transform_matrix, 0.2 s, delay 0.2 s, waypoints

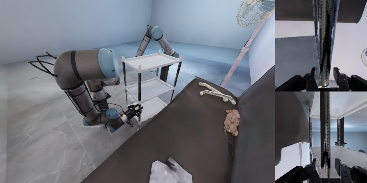R 312 -353 41, 0 100 2, -100 0 0, 48. L 145 124 334, 81 -10 58, 11 99 1, 47. Camera 735 -805 662, -57 57 -59, 71 71 0
right matrix: 0.003 -1.000 0.003 0.312 0.023 0.003 1.000 -0.353 -1.000 -0.003 0.023 0.041; gripper: 0.048
left matrix: 0.575 0.114 0.810 0.145 -0.055 0.993 -0.101 0.124 -0.816 0.013 0.578 0.334; gripper: 0.047

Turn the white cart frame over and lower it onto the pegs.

right matrix: 0.016 -1.000 -0.002 0.312 0.015 -0.002 1.000 -0.381 -1.000 -0.016 0.014 0.041; gripper: 0.087
left matrix: 0.572 0.116 0.812 0.123 -0.058 0.993 -0.101 0.131 -0.818 0.011 0.575 0.314; gripper: 0.087
